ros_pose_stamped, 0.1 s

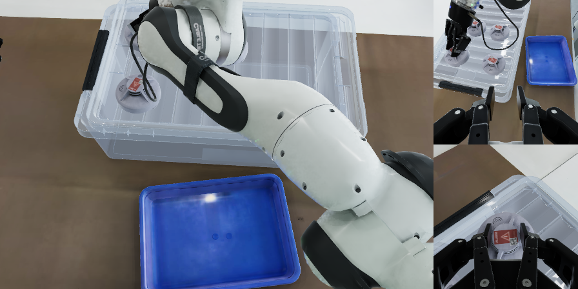R 681 232 253, 40 58 -71, 79 -61 -6, 45. L 421 397 431, 22 -72 -66, -97 -23 -7, 32. Camera 1 13 910, 50 4 -87, 7 -100 -1
right_pose: {position: {x: 0.6815, y: 0.2323, z: 0.2529}, orientation: {x: -0.836, y: -0.396, z: -0.329, w: 0.192}}
right_gripper: {position: 0.0446}
left_pose: {position: {x: 0.4214, y: 0.3973, z: 0.4314}, orientation: {x: 0.704, y: -0.577, z: 0.343, w: 0.232}}
left_gripper: {position: 0.0322}

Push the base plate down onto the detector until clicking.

right_pose: {position: {x: 0.6843, y: 0.2294, z: 0.2254}, orientation: {x: -0.829, y: -0.421, z: -0.327, w: 0.170}}
right_gripper: {position: 0.0052}
left_gripper: {position: 0.0321}
